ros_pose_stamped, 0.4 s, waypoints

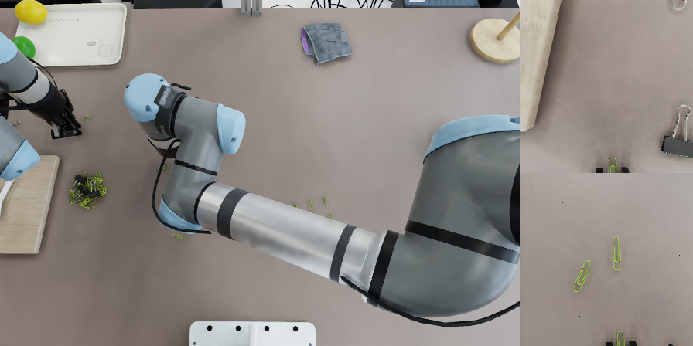R 487 170 13, 0 0 -100, -80 -60 0, 18. L 583 456 13, 0 0 -100, 98 19 0, 18. Camera 181 -11 785, 34 -1 -94, -1 -100 1
right_pose: {position: {x: 0.4874, y: 0.1697, z: 0.0130}, orientation: {x: 0.894, y: -0.447, z: 0.002, w: 0.000}}
right_gripper: {position: 0.0181}
left_pose: {position: {x: 0.5830, y: 0.4558, z: 0.0129}, orientation: {x: -0.638, y: -0.770, z: -0.001, w: 0.001}}
left_gripper: {position: 0.0182}

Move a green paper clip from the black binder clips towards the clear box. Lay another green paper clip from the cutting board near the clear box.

right_pose: {position: {x: 0.4862, y: 0.1709, z: 0.0130}, orientation: {x: 0.894, y: -0.447, z: 0.002, w: 0.001}}
right_gripper: {position: 0.0066}
left_gripper: {position: 0.0064}
